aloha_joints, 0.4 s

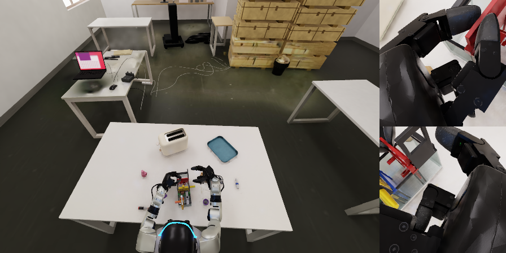R joints -33 -18 -4 18 9 54 36, 370 -57 144, -12 99 4, 93 12 -35, 88, tips -2 31 132, -4 134 128, -40 44 61. L joints -13 13 -15 -3 -5 31 2, 353 27 89, 13 -96 -25, -99 -13 -2, 4, tips 0 -82 127, 0 -89 129, -41 -42 56. Camera -64 -54 1088, 67 3 -74, 4 -100 0
[-0.233, 0.231, -0.266, -0.045, -0.093, 0.546, 0.030, 0.04, 0.000, -0.082, 0.127, 0.000, -0.089, 0.129, -0.041, -0.042, 0.056, -0.584, -0.307, -0.069, 0.305, 0.156, 0.946, 0.624, 0.94, -0.002, 0.031, 0.132, -0.004, 0.134, 0.128, -0.040, 0.044, 0.061]

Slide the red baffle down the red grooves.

[-0.228, 0.227, -0.270, -0.020, -0.089, 0.511, 0.030, 0.00, 0.000, -0.082, 0.127, 0.000, -0.090, 0.129, -0.041, -0.042, 0.056, -0.584, -0.307, -0.069, 0.305, 0.156, 0.946, 0.624, 1.00, -0.002, 0.031, 0.132, -0.004, 0.134, 0.128, -0.040, 0.044, 0.061]
